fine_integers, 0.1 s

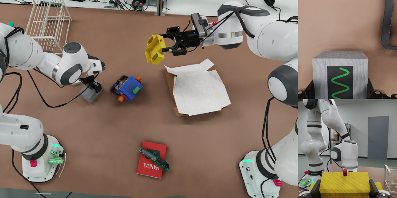R 435 -11 354, -28 96 1, 96 28 1, 73. L 345 349 52, 1 0 -100, -46 -89 0, 73. Camera -200 1 1110, 43 3 -90, 8 -100 1
43522,-1079,35425,-9915,-13251,-10076,7258,34461,34867,5192,-30481,7469,-115,7306

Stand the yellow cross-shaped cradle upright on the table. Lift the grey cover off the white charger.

43561,-1090,35294,-9939,-13262,-10024,3279,34433,34977,4634,-30455,7781,-109,3321
